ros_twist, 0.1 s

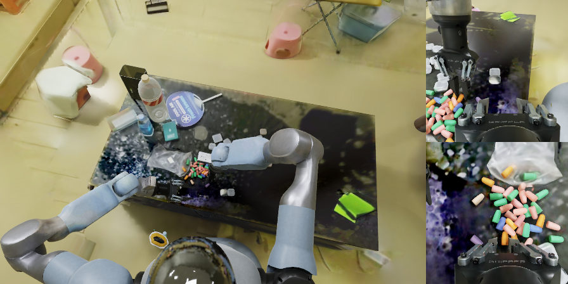R 447 -18 17, 4 20 -98, 97 -23 0, 20. L 346 60 92, 0 -82 -57, -100 1 0, 49. Camera 71 -37 1253, 41 -1 -91, -3 -100 -1

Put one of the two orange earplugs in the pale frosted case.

right_twist: {linear: {x: 0.000, y: 0.000, z: 0.000}, angular: {x: 0.00, y: 0.00, z: 0.00}}
right_gripper: {position: 0.017}
left_twist: {linear: {x: 0.000, y: 0.000, z: 0.000}, angular: {x: 0.00, y: 0.00, z: 0.00}}
left_gripper: {position: 0.050}
